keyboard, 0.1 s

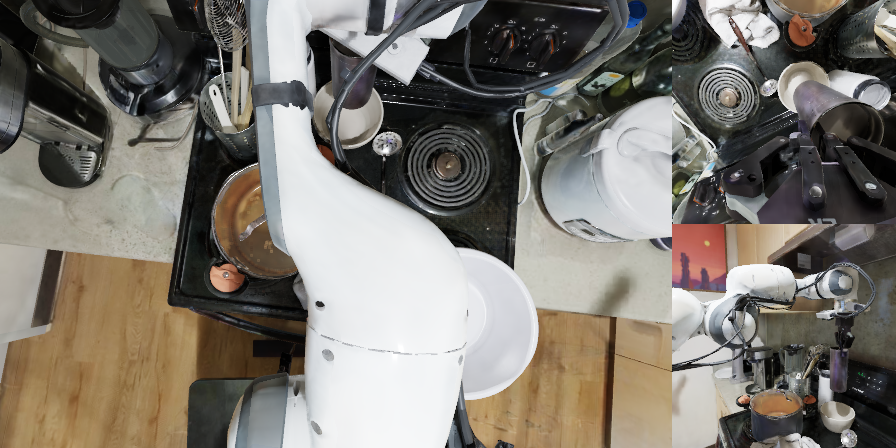R 62 519 303, -1 100 1, -84 -1 55, 7. Camera 861, 1 99 11, 100 -1 0

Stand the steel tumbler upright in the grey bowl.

> a1 f10 w1 x7
